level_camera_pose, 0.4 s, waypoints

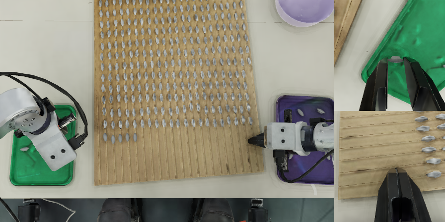R 193 705 94, -72 69 4, 3 -3 100, 0. L -210 685 105, 5 99 -10, -84 -1 -54, 17. Camera 721, 1 98 22, 100 -1 0
R548676274428569504503497600000 L448671276505599490416499446017

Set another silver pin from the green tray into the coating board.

R549678272429570503504500600000 L463670276499600501437500422003
